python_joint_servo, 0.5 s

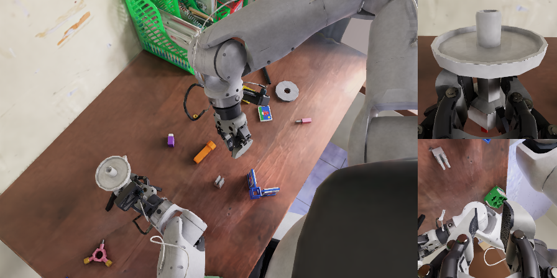R joints 64 -24 -69 -117 -149 36 -71, 239 -248 254, -37 38 -85, -81 31 49, 27. L joints 33 -95 19 -51 -12 40 52, 533 -102 123, 95 -30 0, -30 -95 4, 28. Camera 229 -14 903, 12 -34 -93, -94 -34 0
right.servo_j([1.125, -0.421, -1.200, -2.045, -2.600, 0.633, -1.239])
right.gripper.move(0.027)
left.servo_j([0.568, -1.665, 0.326, -0.889, -0.206, 0.700, 0.900])
left.gripper.move(0.028)

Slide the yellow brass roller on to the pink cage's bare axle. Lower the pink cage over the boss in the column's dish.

right.gripper.move(0.026)
left.servo_j([0.578, -1.691, 0.333, -0.847, -0.199, 0.712, 0.909])
left.gripper.move(0.000)
